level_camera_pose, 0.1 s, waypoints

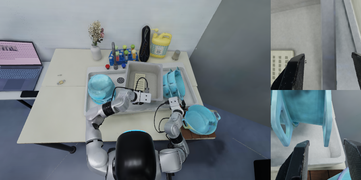R 313 718 355, 40 38 83, 76 -64 -8, 30. L 81 690 357, 56 77 32, -8 43 -90, 45. Camera 868, 5 86 51, 100 -5 0
R578680339540538583576436492030 L520673339556577532492543410045

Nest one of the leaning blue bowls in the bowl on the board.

R581682343541539583577436493030 L523678342556577531492542410045
